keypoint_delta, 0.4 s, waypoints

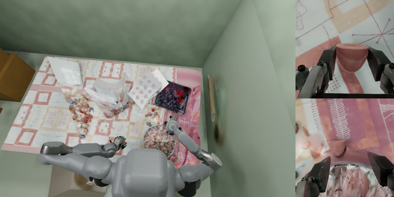R 224 1318 330, 8 95 31, 93 3 -35, 60. L -187 1372 177, 23 91 33, 81 0 -59, 42. Camera 1435, 2 91 41, 100 -2 0

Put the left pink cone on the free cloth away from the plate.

R488517521508505486497502483 L497524498466500525535500476
